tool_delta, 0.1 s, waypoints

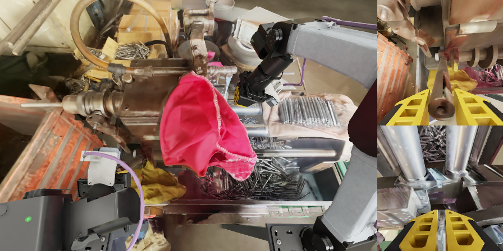R 158 463 338, -36 93 -7, -2 -8 -100, 5. L -189 456 103, -2 75 67, 100 7 -4, 26. Camera 539, -1 88 48, 100 1 0

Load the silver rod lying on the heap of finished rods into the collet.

R457498508502498496496 L500500501500500499474
